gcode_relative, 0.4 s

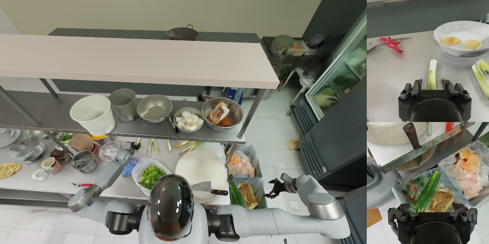R 269 -585 97, 20 32 -93, 84 -55 -1, 100. L 631 399 19, 79 0 -61, -8 -99 -9, 48. Camera -116 -41 1249, 63 3 -77, 5 -100 0

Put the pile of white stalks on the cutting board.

T1 G91 G1 X0.0 Y0.0 Z0.0 A0.0 B0.0 C0.0 S101.1
T2 G91 G1 X0.4 Y-1.1 Z-0.8 A0.0 B0.2 C-0.2 S4.1
